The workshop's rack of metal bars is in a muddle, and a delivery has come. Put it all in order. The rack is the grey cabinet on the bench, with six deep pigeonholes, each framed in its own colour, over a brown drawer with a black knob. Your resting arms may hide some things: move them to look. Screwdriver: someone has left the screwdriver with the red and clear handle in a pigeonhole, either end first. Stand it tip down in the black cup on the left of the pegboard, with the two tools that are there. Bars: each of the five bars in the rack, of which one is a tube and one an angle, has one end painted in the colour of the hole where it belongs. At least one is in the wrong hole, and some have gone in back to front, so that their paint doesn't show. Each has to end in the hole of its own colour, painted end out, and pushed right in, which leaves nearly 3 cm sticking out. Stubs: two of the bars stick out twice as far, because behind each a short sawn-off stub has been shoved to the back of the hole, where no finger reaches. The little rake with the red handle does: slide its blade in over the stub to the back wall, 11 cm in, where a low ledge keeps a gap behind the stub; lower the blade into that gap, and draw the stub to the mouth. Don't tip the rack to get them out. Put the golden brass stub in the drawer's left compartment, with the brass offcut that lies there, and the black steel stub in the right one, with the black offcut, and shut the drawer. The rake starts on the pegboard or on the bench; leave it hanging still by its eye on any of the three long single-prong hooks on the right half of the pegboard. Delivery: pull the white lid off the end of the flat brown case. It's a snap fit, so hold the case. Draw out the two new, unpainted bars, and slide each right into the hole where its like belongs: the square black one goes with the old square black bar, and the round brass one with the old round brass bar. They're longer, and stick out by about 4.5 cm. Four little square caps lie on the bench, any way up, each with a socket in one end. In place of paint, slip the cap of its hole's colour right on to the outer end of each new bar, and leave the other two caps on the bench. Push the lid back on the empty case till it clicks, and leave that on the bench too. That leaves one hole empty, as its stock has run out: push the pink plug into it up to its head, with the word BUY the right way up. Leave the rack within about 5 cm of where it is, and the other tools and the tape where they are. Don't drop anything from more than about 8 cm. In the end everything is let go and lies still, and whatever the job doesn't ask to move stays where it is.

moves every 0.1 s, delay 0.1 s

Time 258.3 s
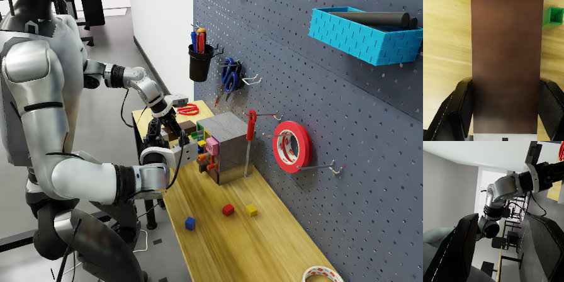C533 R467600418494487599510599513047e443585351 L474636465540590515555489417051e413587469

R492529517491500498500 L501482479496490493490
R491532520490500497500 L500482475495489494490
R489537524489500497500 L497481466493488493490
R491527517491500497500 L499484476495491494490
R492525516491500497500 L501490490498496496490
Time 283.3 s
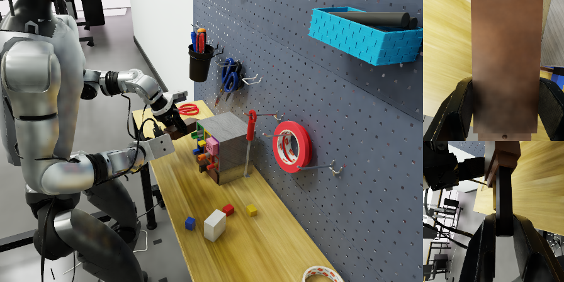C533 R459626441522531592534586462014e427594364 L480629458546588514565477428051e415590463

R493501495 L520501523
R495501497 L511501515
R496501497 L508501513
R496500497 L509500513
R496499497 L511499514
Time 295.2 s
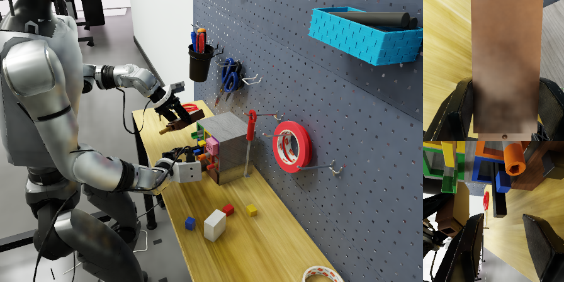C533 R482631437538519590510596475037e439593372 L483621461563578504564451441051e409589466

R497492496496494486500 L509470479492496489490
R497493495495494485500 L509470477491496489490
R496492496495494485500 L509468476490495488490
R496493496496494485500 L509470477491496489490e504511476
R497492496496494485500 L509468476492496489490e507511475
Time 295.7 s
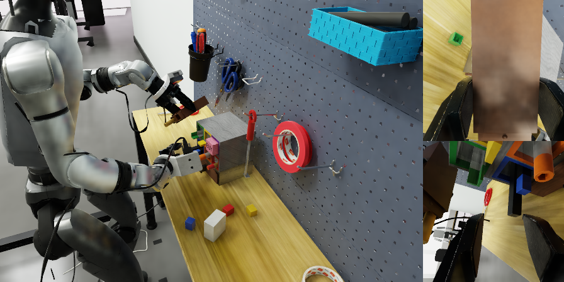C533 R481627435535516592532590472037e438593368 L487607451575566499559433454051e410592460

R497493495495494484500 L510467477492496488490
R497493495495495485500 L509469478493496489490
R497493496495495485500 L509469475492497489490
R497493496495495484500 L509467473492497488490
R497494495495496485500 L509469474492497488490
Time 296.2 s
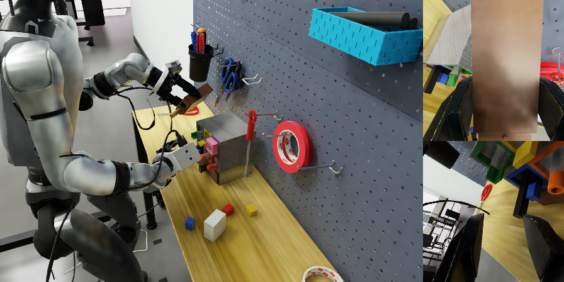C533 R480623433531515594553579470037e438592364 L492594443585553498549419467051e413595451

R497493494494495483500 L505481482495498493490
R498491494493495480500 L501491490499500497490
R498491493493495478500 L499497493
R498491493493495477500 L500497493
R499491493492495477500 L500498493
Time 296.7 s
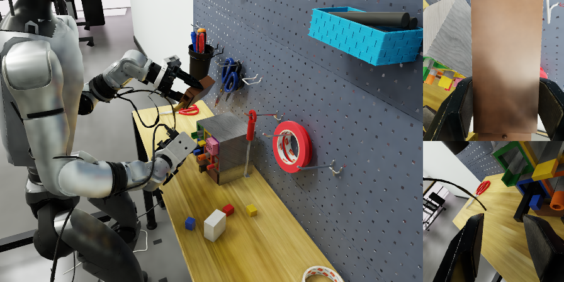C533 R479620431528515595575558468037e437591359 L493589440588548499546416472051e415596447

R499490493492495477500 L500498493
R499491493492495477500 L500498493
R499491493492496477500 L500498493
R500491493493496477500 L500498492
R500491492493496476500 L499499492
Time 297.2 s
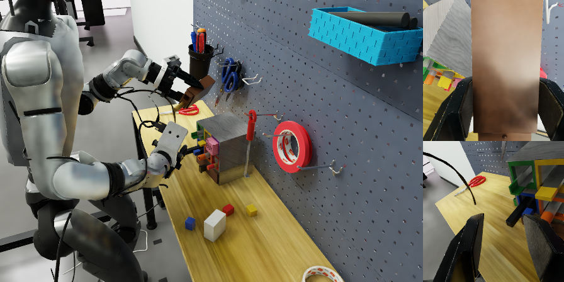C533 R478616428526517595592527470037e437589355 L493589440588548499546416472051e416596447

R500491492493496476496 L499499492
R500491492492496476500 L500498493
R500491493493496477500 L500499493
R500491492493496477500 L499499493
R500491492493495477500 L499499493
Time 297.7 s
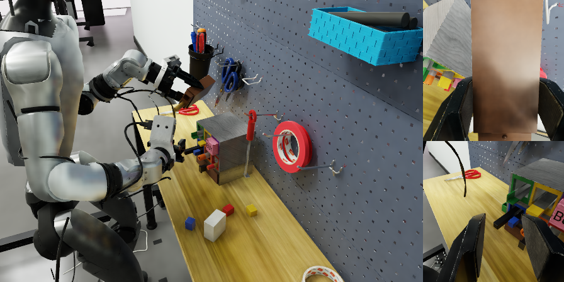C533 R478613425525517595597492476034e438587351 L493589440588548499546416472051e416596447

R500491492493495476500 L499499493
R501491493493495476500 L499499493
R501490492494495476500 L499499492
R502490492494495476500 L499499492
R503489492494495476500 L499499493
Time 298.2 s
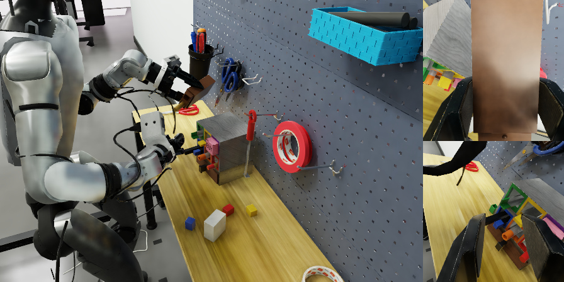C533 R478609422523518596590458487034e438584347 L493589440588548499546416472051e416596447

R503489492494495476500 L499499493
R503488492494495476500 L499499493
R503487492494494476500e507489491 L499499493
R503487493494494476500e508488491 L499499493
R503488494495493476495 L499499493
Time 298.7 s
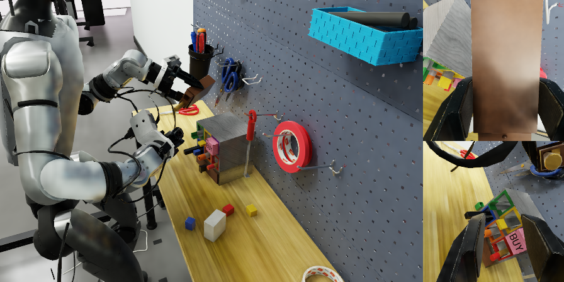C533 R478605419520520596571430500034e440581344 L493589440588548499546416472051e416596447

R501489495495493477495 L499499493
R502489494495493477500 L500499494
R504488493494493476500 L500499495
R504487494495493476500 L500499495
R504487495495493476500 L500499495
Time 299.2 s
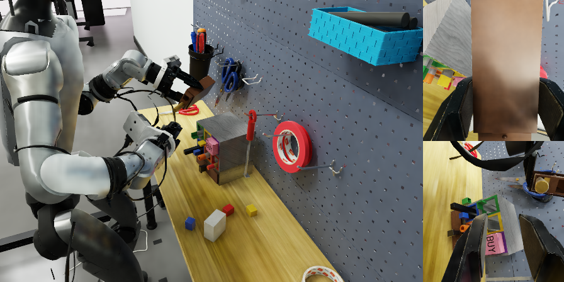C533 R478601418515521597544411513029e443577342 L493589440588548498545416471051e415596447

R504488495495493476500 L500499495
R504488495494493476500 L500499495
R504489496494493476500 L500499496
R504488497494493476500 L500499497
R505489497494493476500 L500499498
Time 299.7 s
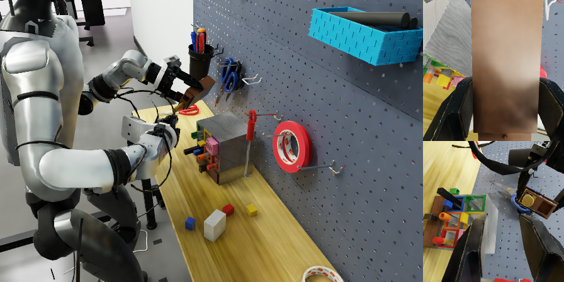C533 R478597417510524596511403523029e445574340 L493589439588548498545416471051e415596447

R505489497494494476500 L500499498
R505489498494494476500 L500499498
R505490499494494476500 L500499498
R505490500493495476500
R505491500493495476500
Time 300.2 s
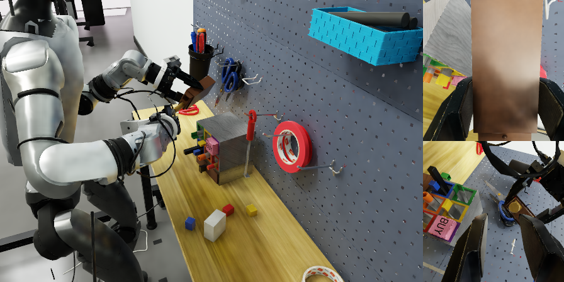C533 R478594417507530595476408531029e446572340 L493589439588547498545415471051e415596447

R506491501493496476500
R507492502493497475500
R507492503493497475500
R508493503492498475500
R508495501495500483500
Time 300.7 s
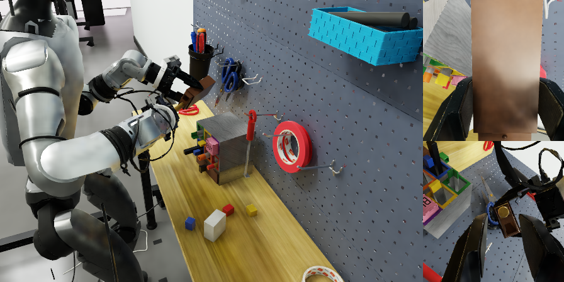C533 R478591419510536593445424536029e447571340 L493589439588547498545415471051e416596447

R508497499497501491500
R508497497499502496500
R507498497500502497500
R507498497500502498500
R507498497500502498500
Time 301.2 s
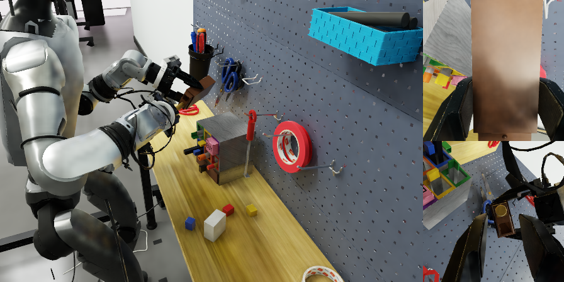C533 R478591420512538592440429537029e448570340 L493589439588547498545415471051e416596447

R507498497
R507497498
R507498497
R507498497
R507498497
R507498497
R507498497
R506498498
R504499498
R502500499
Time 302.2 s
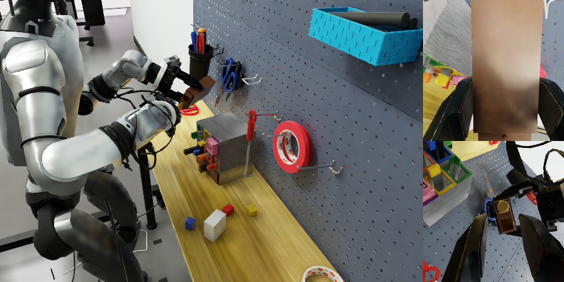C533 R479590419513537592440429537029e448571341 L493589439588547498545415471051e416596447

R502500499
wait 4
R502504511
R502508523
R501509522
R500510513
R500506505
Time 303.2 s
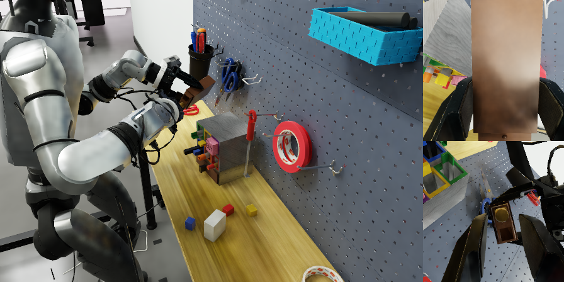C533 R480592426514537592440430537029e450574344 L493589439588547498545415471051e416596447

R499502503
R499501502
R499500502
R499500502
R498500501500499500493
R498500501500499500493
R498500501500499500474
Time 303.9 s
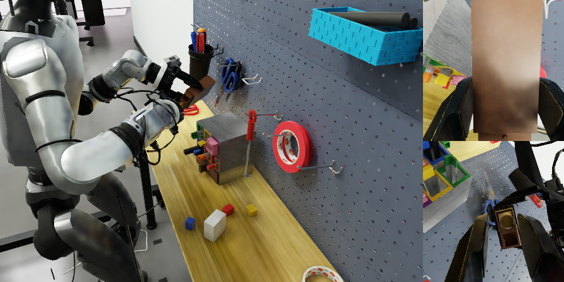C533 R481593426514537592440430538024e451575345 L493589439588547498545415471051e416596447

R498499501500499500477
R499501501499500500489
R499501501499500500489
R499501501499500500489
R491500488
